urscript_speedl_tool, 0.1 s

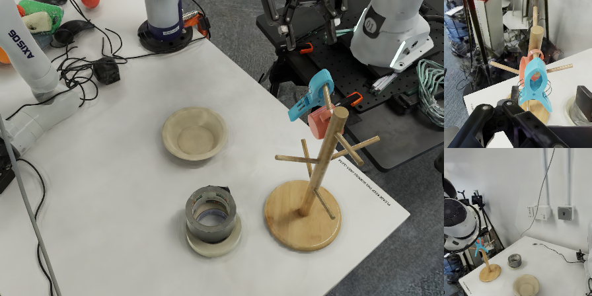R 148 459 521, 17 57 -80, -97 -3 -23, 66. Camera 823, 0 83 56, 100 0 0

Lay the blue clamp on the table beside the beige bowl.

speedl(in_tool([0.000, 0.000, 0.000, 0.00, 0.00, 0.00]), a=5)
rq_move(61)
